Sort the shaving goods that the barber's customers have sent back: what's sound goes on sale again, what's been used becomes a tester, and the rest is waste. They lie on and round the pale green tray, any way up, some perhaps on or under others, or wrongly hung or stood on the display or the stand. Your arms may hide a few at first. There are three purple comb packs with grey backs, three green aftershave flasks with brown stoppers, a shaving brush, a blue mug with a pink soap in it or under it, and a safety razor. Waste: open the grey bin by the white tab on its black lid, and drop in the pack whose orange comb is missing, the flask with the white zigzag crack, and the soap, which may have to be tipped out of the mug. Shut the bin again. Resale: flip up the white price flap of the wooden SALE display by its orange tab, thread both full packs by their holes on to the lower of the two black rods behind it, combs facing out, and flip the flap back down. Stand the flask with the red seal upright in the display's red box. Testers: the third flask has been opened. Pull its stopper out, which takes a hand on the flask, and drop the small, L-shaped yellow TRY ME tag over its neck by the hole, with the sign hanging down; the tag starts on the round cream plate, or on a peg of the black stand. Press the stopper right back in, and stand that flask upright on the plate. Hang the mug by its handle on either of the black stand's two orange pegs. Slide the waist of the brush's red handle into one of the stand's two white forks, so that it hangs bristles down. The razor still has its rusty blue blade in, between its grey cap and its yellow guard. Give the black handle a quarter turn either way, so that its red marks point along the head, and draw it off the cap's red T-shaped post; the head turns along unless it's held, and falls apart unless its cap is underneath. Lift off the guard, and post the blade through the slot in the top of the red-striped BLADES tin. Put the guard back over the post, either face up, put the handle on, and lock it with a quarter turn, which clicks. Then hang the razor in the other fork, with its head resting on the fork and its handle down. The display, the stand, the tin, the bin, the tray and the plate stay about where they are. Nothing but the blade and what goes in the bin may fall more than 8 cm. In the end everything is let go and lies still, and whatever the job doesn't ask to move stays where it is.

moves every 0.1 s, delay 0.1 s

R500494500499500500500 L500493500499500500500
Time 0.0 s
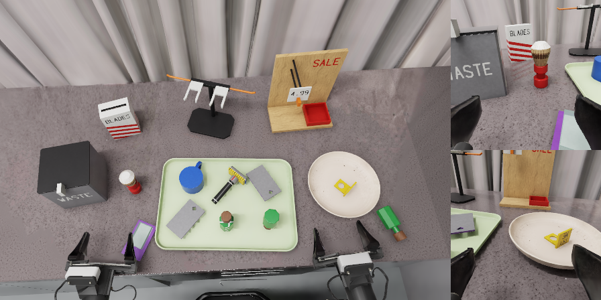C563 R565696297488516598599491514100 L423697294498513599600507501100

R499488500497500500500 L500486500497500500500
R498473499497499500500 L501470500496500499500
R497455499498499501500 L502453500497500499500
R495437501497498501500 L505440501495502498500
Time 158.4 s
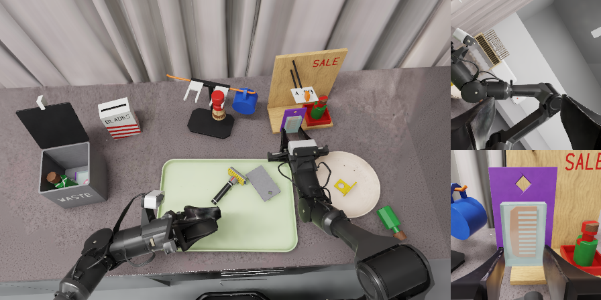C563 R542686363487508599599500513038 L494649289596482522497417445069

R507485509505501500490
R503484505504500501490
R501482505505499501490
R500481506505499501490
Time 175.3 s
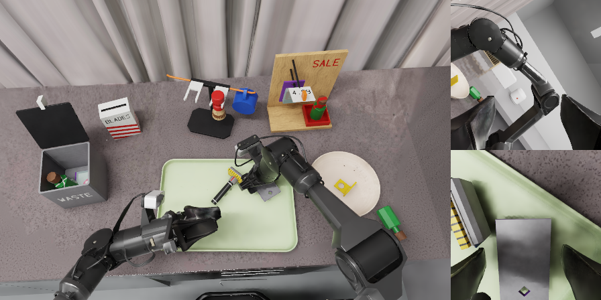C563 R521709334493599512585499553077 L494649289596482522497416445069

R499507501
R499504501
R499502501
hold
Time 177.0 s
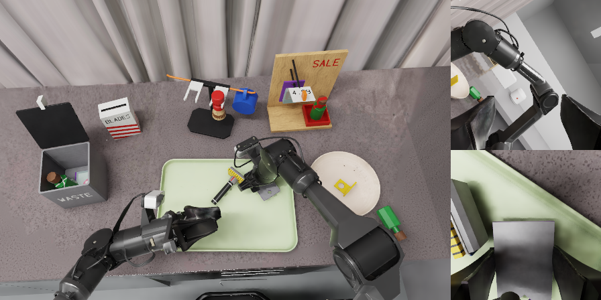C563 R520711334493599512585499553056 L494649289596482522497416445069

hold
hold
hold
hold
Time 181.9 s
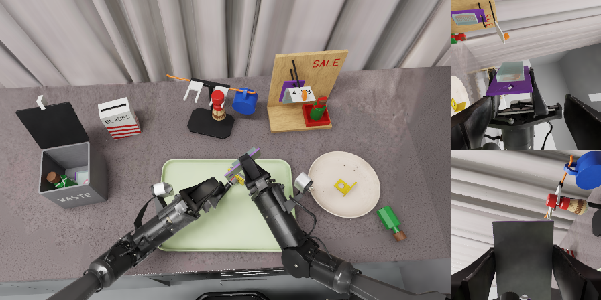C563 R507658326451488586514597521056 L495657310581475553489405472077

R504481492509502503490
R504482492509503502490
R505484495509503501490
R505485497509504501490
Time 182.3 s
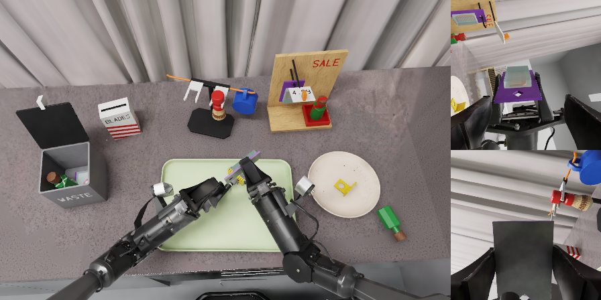C563 R507657323451486586510597522056 L495657310581475553489405472077

R505486499509503500490
R505486500509503500490
R504487500509503500490
R503487499509503500490
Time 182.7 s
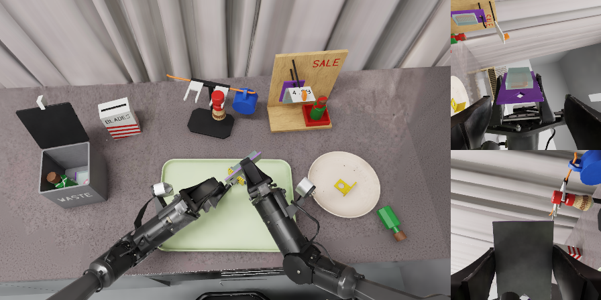C563 R507656323451485586510597522056 L495657310581475553489405472077

R503488499508503500490
R502493500506502499490
R500497501503501499490
hold
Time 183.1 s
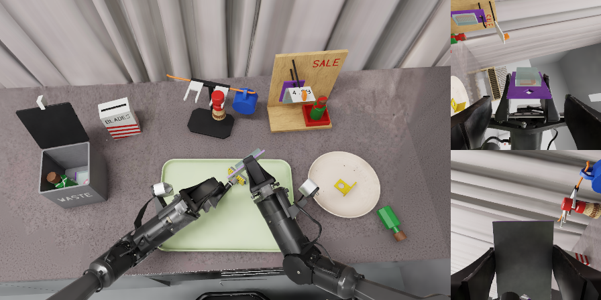C563 R508653323453479586510595529056 L495657310581475553489405472077

R499502500
hold
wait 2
L507498507499499500500
L513497511499498501500
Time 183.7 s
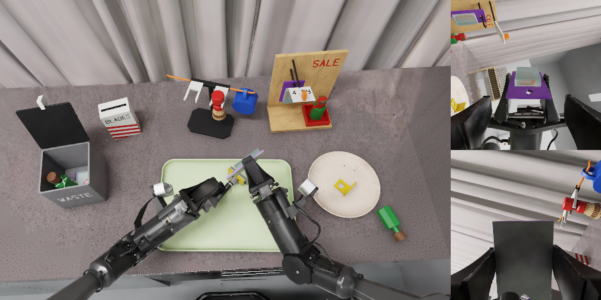C563 R508653323453479586510595529056 L495658311581475553489405472077

L513496511
L513495510
L513495508
L513494507
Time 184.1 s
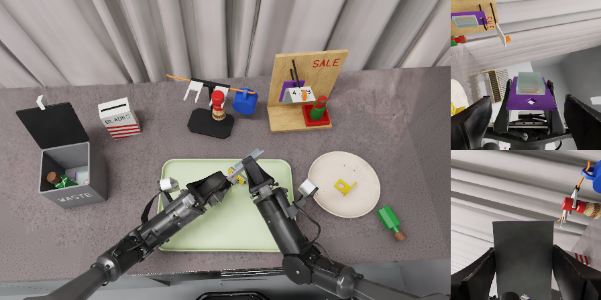C563 R508653323453479586510595529056 L498657314580476554490404473077

L511494505
L507495503
L507495502
L508495502
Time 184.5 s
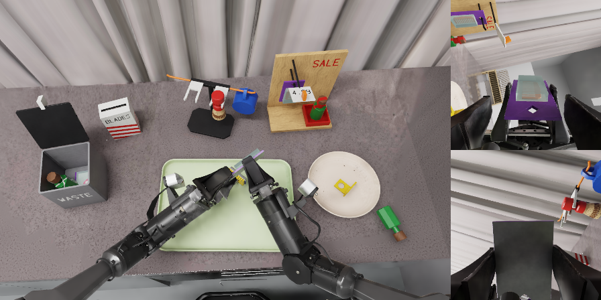C563 R508653323453479586510595529056 L501656316580476555490404473077

L509494503
L509493503
L506494501
L504495500
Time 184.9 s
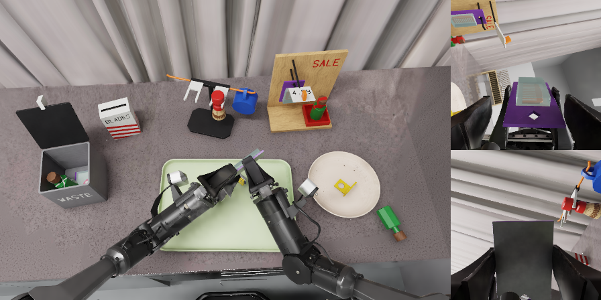C563 R508653323453479586510595529056 L503656317580477555490404473077

L502496499
L502496499
L502495498
L501495498
L501496499501501499467
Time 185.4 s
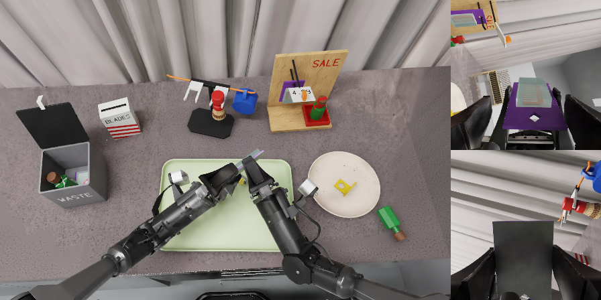C563 R508653323453479586510595529056 L504656318580477555491404474077

L500496499501501499467
L500496498501500499480
R499498500 L500499499500500500490
R499498500 L500499499500500500490
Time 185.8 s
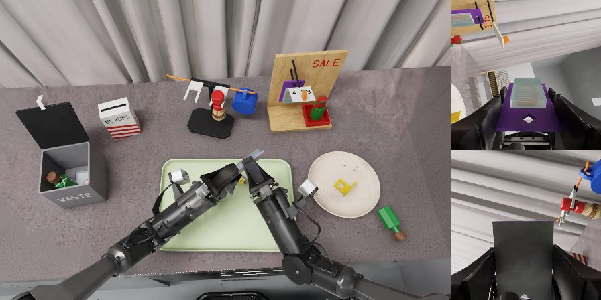C563 R508653323453479586511595529056 L504655317580476555490404473055

R499498500 L500499499500500500490
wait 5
R500499500500500500515
R500499500500500500515
R500499500500500500510
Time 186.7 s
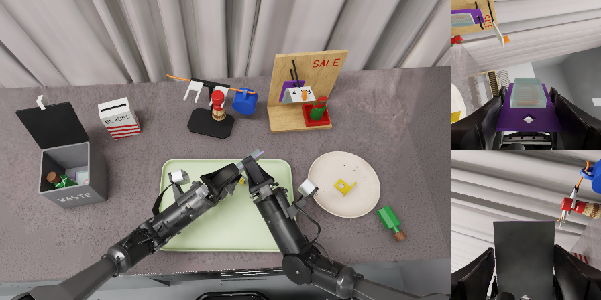C563 R508653323453479586510595529064 L504655317580477555490404473055

hold
R500502500 L498499501
R500502500
R508507490499502499500
R516511481499503499500
R517516470499501495500
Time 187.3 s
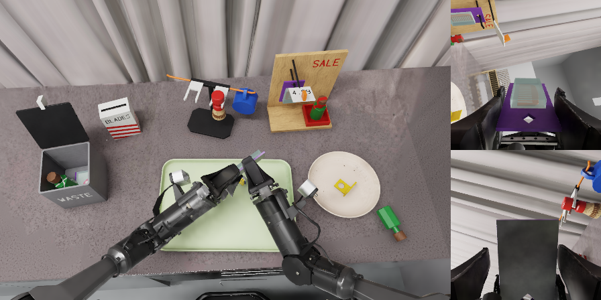C563 R508654321453479586511595529069 L505655317581477555491404473055

R515518465499499493500
R509514474499499493500
R506511483500498492500
R505508487501497490500
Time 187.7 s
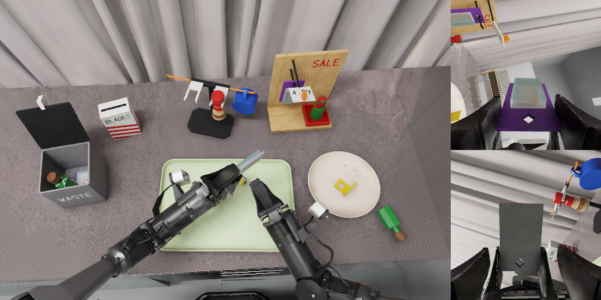C563 R513657311451482585516594529069 L504655317580476555490404473055

R503509486501496487500
R501512485500495485500
R500515486501493481490
R500517487501492477490
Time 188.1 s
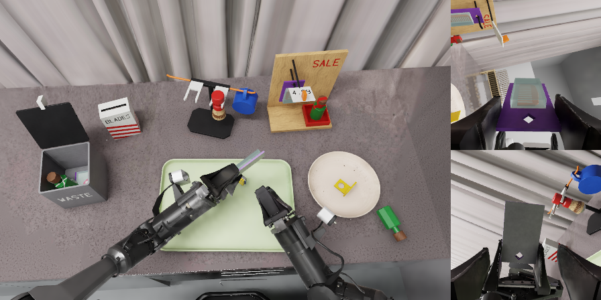C563 R516657307447485584525591532067 L504655317580476555490404473055

R499518488502491473495 L506506503503497507490
R498519489502491471500 L510511506507494514490
R498520490502491471500 L516514508510493520490
R497519491502491472500 L520514508511493522490
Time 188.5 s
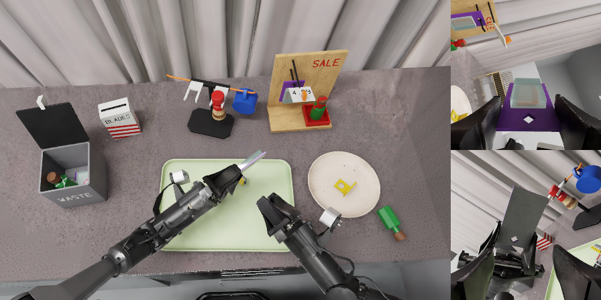C563 R517660304438496578544580539060 L505656318580480556498405468055

R497516492503490474500 L522514507511493522490
R497515492503490475500 L523516507511494523490
R497515492502490475500 L522516506511495523490
R497515492502489474500 L522515506511496523490
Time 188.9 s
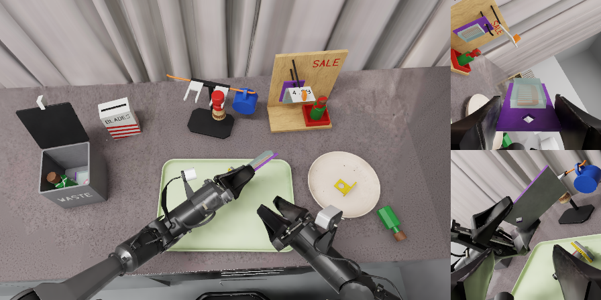C563 R519663302432509573561563549060 L511660320580492559522412457055

R499515493502489475500 L521513504511497524490
R500516494502489476500 L521512503512497524490
R501517495502489477500 L519511502512499524490
R501516496502488479500 L519511501512500524490
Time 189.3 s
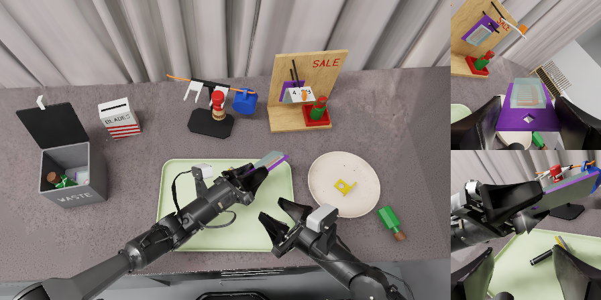C563 R521667301431526568572533561060 L518664322578506562547428448055

R501514496501488482500 L518510499511502524490
R501513496501487483500 L517509498511503524490
R502513497500487484500 L516508497511504524490
R503513498500486484500 L515507496511505524490
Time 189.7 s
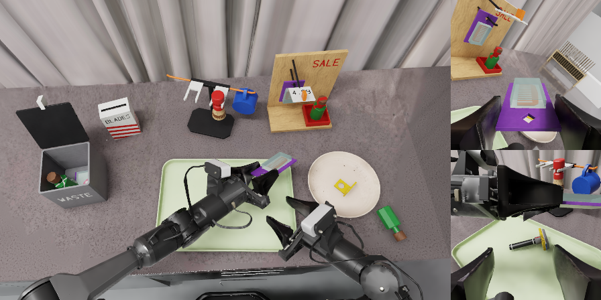C563 R525670301433535565572509569060 L522667323577518562560445441055

R504514499499486485500 L514507495511507524490
R506514500499485486500 L513506494511509524490
R507514500499485487500 L512506494511511523490
R508513500499484488500 L510506494511512523490
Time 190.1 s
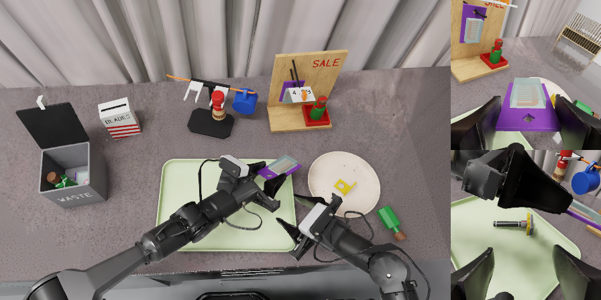C563 R531674303438549561563484576060 L526669323575531559567467433055

R509512499499484489500 L509506493511514522490
R511511499499484489500 L508506492509515521490
R511508501499485492500 L506506492509516520490
R512506503498487495500 L504507492508516519490
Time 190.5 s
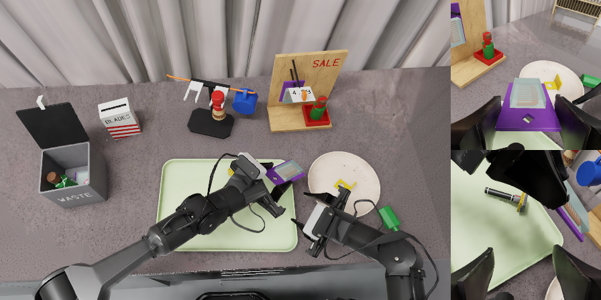C563 R540679305445561557545464582060 L529672321574543552561490421055

R502502501497491502500 L502507492508518518490
R492499498496494508500 L502507491508519517490
R484497496495496512500 L501507490507520516490
R482496495494496514500 L501508489507521515490
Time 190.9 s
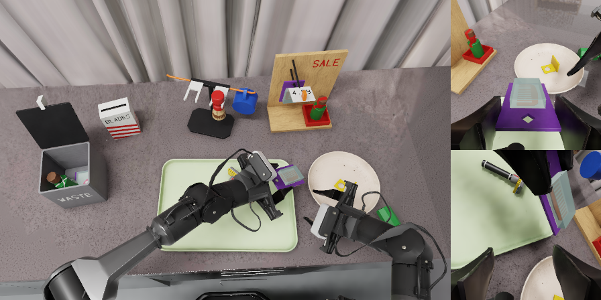C563 R546681307450566556535456583060 L530674320574552542545508411055

R482496495494497514500 L500508487506522514490
R482496495494497514500 L500507485505523513490
R483495496495497513500 L500507482505524512490
R486494498496498511500 L499507481504524511490
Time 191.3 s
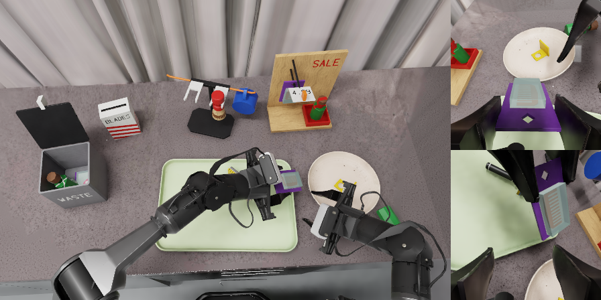C563 R544682306446566552535461585060 L531678319573561529519522404055

R490494499498499508500 L498507480503525510490
R493495499499500505500 L497507479503525509490
R496497500 L498504480500519506490
R498498500 L497503480499517505490
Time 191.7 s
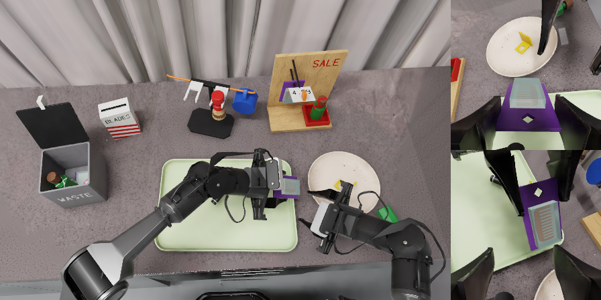C563 R542681306442564551537465586060 L531681317572567519498529404055

L497503480498516504490
L496504479499518505490
L497502480498515504490
L497502481497515504490
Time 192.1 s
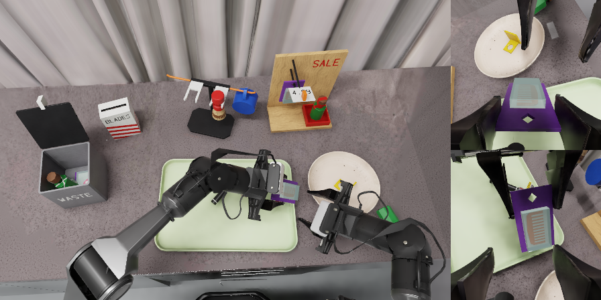C563 R542680306442563551538466586060 L530683316571570511481533408055

L497503481497516504490
L496502481497515503490
L496500481496511502490
L497496481494507501490
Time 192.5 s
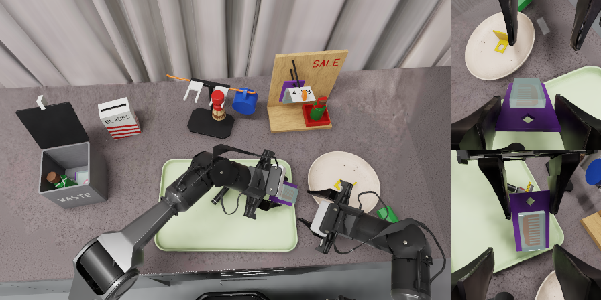C563 R542680306442563551538466586060 L530685316569572506471535411055

L498495481493505501490
L498495481493505500490
L497496481493505501490
L497496484494504501490
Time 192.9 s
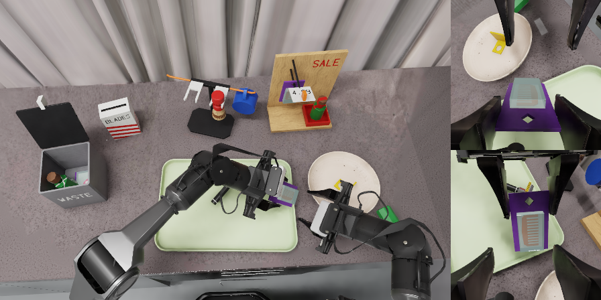C563 R542680306442563551538466586060 L530685314569572503469533411055

L497496488496503501490
L498497492
L499497496
L499497498
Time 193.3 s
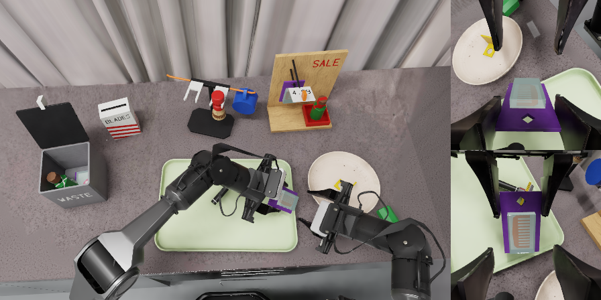C563 R542680306442563551538466586060 L530685312569573498467530410055

L499497499
L500498500
hold
hold
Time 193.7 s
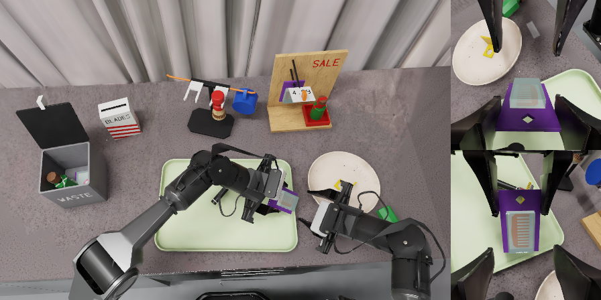C563 R542680306442563551538466586060 L529684311569573498467529410055

hold
R494506507500499501500
R489510512
R491510513
R493513513499501501500
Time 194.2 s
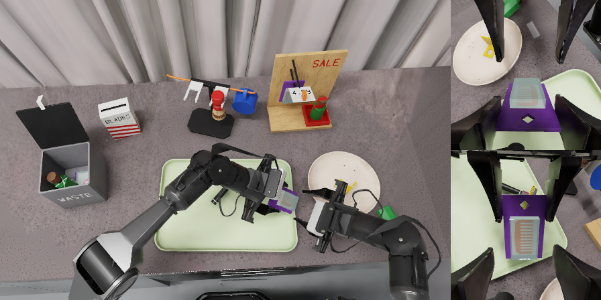C563 R539681307440563549535466587060 L530684311569573498467529410055

R492513511498501502500
R492514509497500502500
R493512508
R497509505
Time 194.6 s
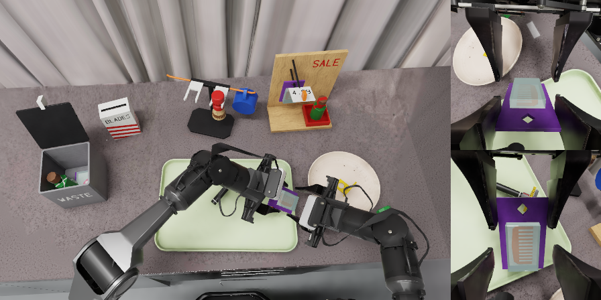C563 R536685310438563547535468588060 L530684311569572498467529410055

R497508504
R496508503499500500500
R495508502
R495509502
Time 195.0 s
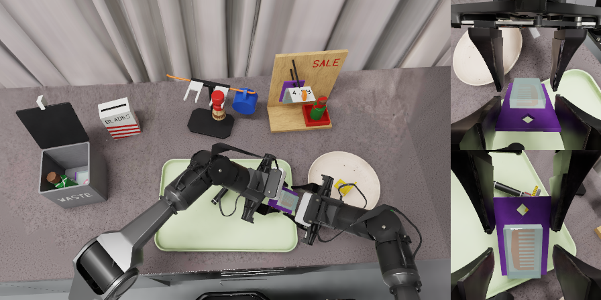C563 R534687311438564546535470589060 L530684311569572498467529410055

R496508502499500500500
R498506501
R500504501
R501504500
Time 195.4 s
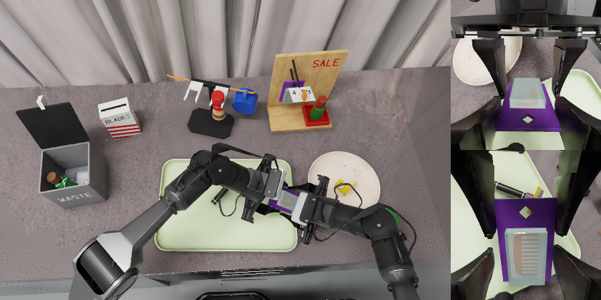C563 R533688311437564545534471589060 L529684311569572498467529410055

R501503500
R501503500
R501503500
R501503500500500499467
R501502500500500499467
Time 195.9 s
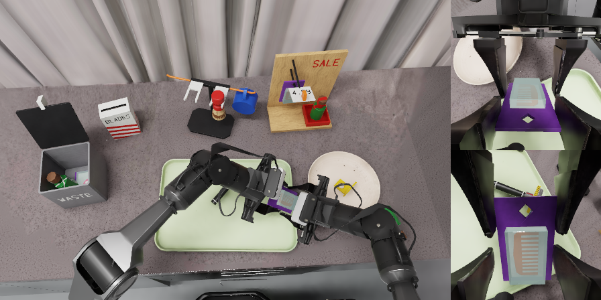C563 R533689312438564545535471589053 L529684312569573498467529410055

R501501499500499500480
R500501499500499500490
R500501499500499500490
R500501499500499500490
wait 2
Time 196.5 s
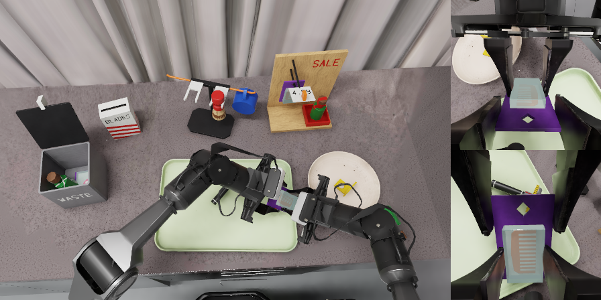C563 R533689312438564546535471589038 L529684312568573498467529410055

hold
hold
hold
hold
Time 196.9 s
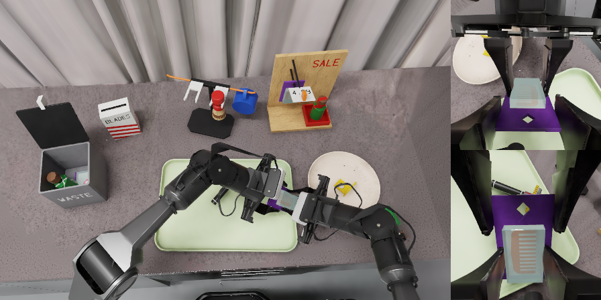C563 R533689312438564546535470589038 L529684312569573498467529410055

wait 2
L500500499500500499515
L500499499500500499515
L500500500500500500510
R500497502 L498502499
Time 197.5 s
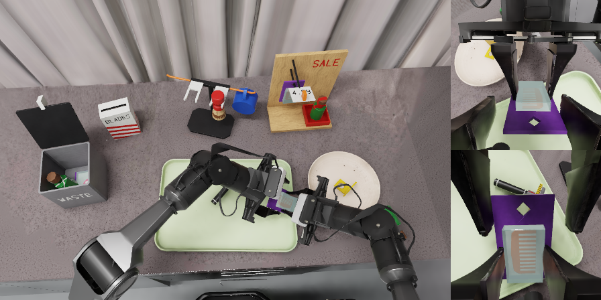C563 R533690311437564544533471590038 L530684312570572499468530410069

R500497502 L497502500
R500497502 L497502500
R501497502 L488494499
R501497502 L480486498499501502500
R501497502 L472478501499499502500
R500497502 L468475506499497502500
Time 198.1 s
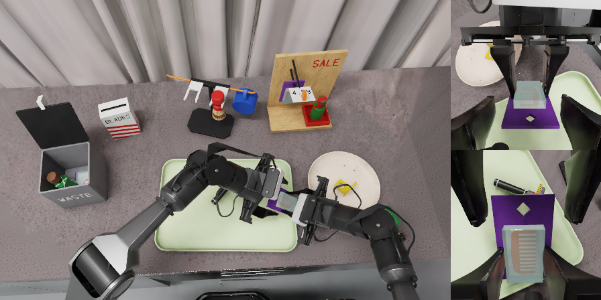C563 R533690311437564544534471590038 L527681310570572498467530410069

R502495508502506500490 L470481508499493502500
R504493514502511501490 L473490508497491503500
R506491518503515502490 L474498508496489503500
R507489520504516503490 L475503507495488504500
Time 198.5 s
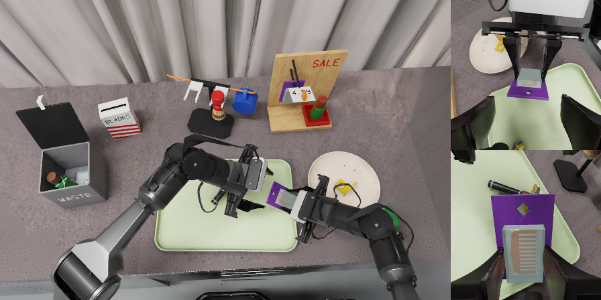C563 R533689313439564548540472587038 L519673313570572503474530408069

R505484524506519504490 L471508509493484505500
R503480527508522505490 L468511513492480505500
R503477531510524507490 L466515516491477506500
R505474533512525507490 L467517518492475506500
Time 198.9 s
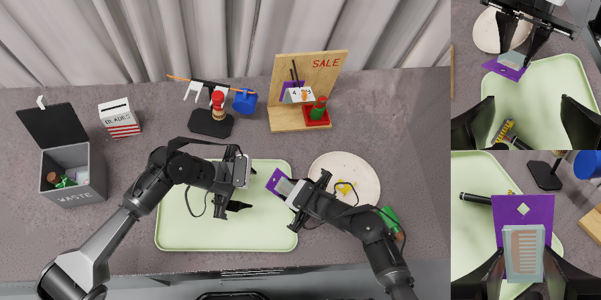C563 R533686320447559561557472577038 L509674313565575509487523403069

R507474535513525508490 L469518518492476506500
R508475536514524509490 L470519517493478505500
R509476539516523510490 L479515514495485504500
R510476540517522510490 L488511511498491503500
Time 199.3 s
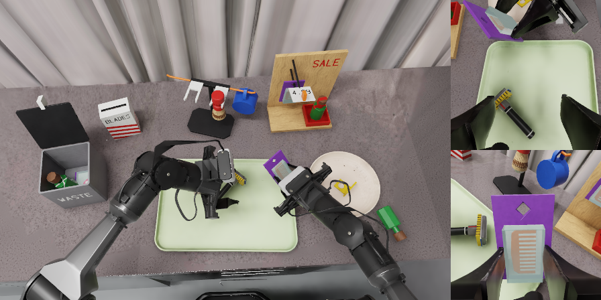C563 R531681329458549576577475559038 L500677316559579517510514402069

R514477541519521510490 L495508509499496502500
R515476541520520511490 L497507507500497502500
R516477541522517511490 L497507507
R517477540523515510490 L497507507
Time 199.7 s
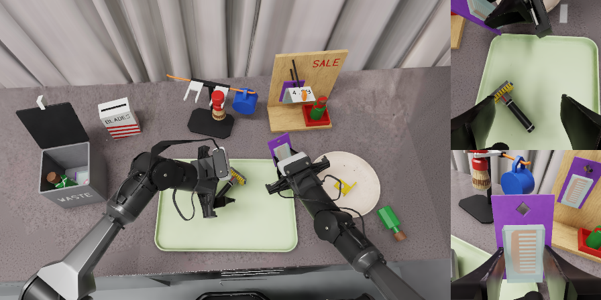C563 R534682343473536589593485534038 L498678317557580519514514402069

R516477537523513509490 L498506506
R516474534524511508490 L499506504
R517471531523509507490 L500505503
R516466529524508506490 L500505502
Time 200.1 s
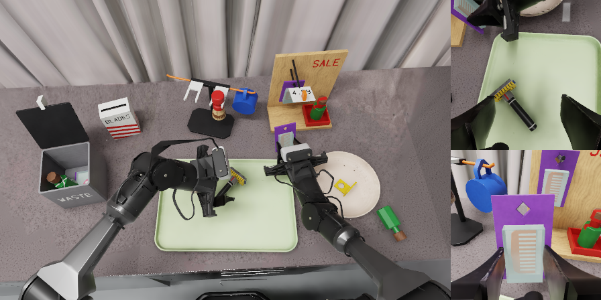C563 R537686353483528594598494520038 L497678318556580520515514402069

R513461526523505504490 L500503501
R510458522523504503490
R506457514521502501490
R504456512520500499490
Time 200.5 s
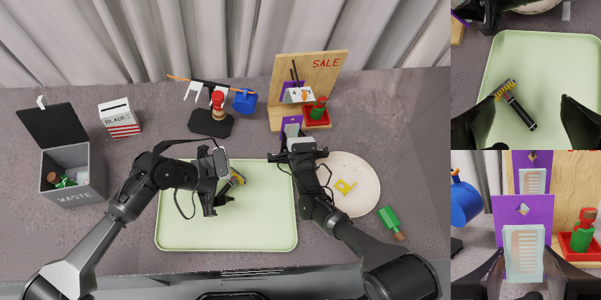C563 R542688362490521597600501510038 L497679318556581520515514402069

R503456511519500498490
R502456510519499498490
R501456508518499497490
R500455507518498497490
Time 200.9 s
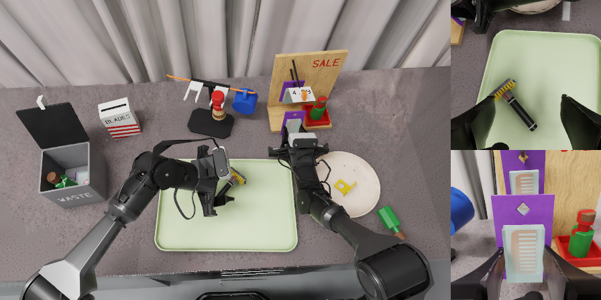C563 R543689365492519598600503507038 L497679318556581520515514402069

R500454507518498496490
R500453508518498496490
R500453507518498496490
R500453504517498496490
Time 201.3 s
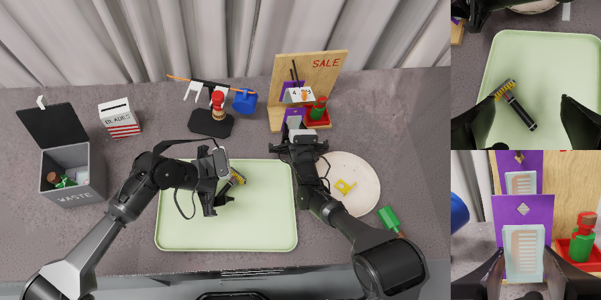C563 R544689369493518598600504506038 L497679318556581520515514402069

R499454501517498496490
R498455499517498495490
R498456498516498495490
R498455498516498495490
